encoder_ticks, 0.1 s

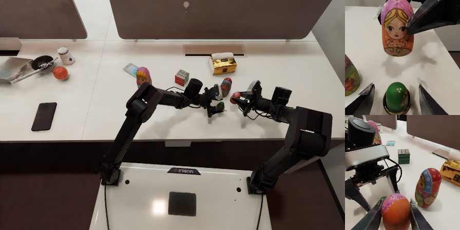R joints -14 93 42 12 -66 -37, 373 -232 125, 52 81 -27, 84 -54 -1, 34. L joints -41 134 87 21 41 21, 371 -176 53, 6 -94 -34, -100 -7 1, 64. Camera -187 45 866, 51 2 -86, 6 -100 1
1892,3101,2524,2188,1293,1631,34,1579,3576,3037,2287,2510,2281,64

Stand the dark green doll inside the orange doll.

1983,3078,2471,2321,1374,1750,20,1583,3575,3025,2304,2515,2279,65
